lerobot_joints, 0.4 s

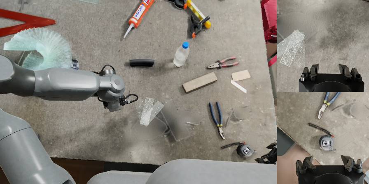R joints -50 -31 -31 122 58 -29 -22, 185 -481 142, 0 0 -100, 70 -72 0, 80. L joints 138 53 -73 -112 8 1 51, 361 161 117, 0 0 -100, -31 95 0, 56. Camera 112 42 1087, 32 2 -95, 6 -100 0
{"right_j1.pos": -50.3, "right_j2.pos": -30.8, "right_j3.pos": -31.5, "right_j4.pos": 122.0, "right_j5.pos": 58.4, "right_j6.pos": -28.6, "right_j7.pos": -21.8, "right_grip.pos": 89, "left_j1.pos": 137.6, "left_j2.pos": 53.4, "left_j3.pos": -73.3, "left_j4.pos": -112.2, "left_j5.pos": 7.5, "left_j6.pos": 0.9, "left_j7.pos": 51.0, "left_grip.pos": 62}

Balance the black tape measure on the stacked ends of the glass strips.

{"right_j1.pos": -50.3, "right_j2.pos": -30.8, "right_j3.pos": -31.5, "right_j4.pos": 122.0, "right_j5.pos": 58.4, "right_j6.pos": -28.6, "right_j7.pos": -21.8, "right_grip.pos": 90, "left_j1.pos": 132.2, "left_j2.pos": 43.5, "left_j3.pos": -68.1, "left_j4.pos": -114.8, "left_j5.pos": 12.6, "left_j6.pos": -5.8, "left_j7.pos": 50.2, "left_grip.pos": 63}
